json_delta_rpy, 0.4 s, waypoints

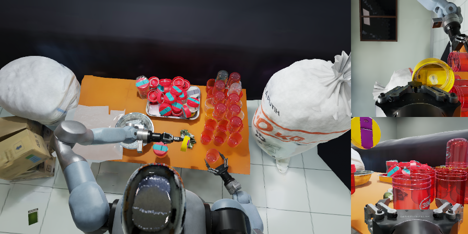R 359 -246 52, 84 54 -7, 54 -84 0, 94. L 383 -75 245, -5 -100 0, -2 0 -100, 1. Camera 2 -43 1387, 41 2 -91, 5 -100 0

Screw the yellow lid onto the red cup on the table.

{"right": {"position": {"x": 3.0, "y": -1.4, "z": 61.2}, "rotation": {"roll": -0.2, "pitch": -0.3, "yaw": 0.3}, "grip": 0.92}, "left": {"position": {"x": 0.4, "y": -0.2, "z": 0.1}, "grip": 0.00}}
